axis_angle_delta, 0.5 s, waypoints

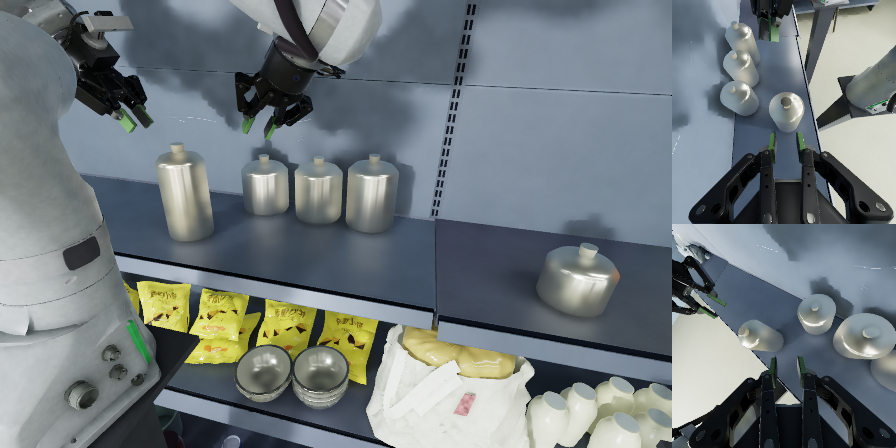R 363 307 237, 26 58 -77, 61 -72 -33, 35. L 346 549 231, -4 -65 -76, -100 8 -2, 35. Camera -234 19 379, 87 20 -46, 24 -97 3

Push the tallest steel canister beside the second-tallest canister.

right position: -0.9 -0.3 -1.4; rotation: 0.15 0.37 0.92 2.4; gripper: 3.5
left gripper: 3.5
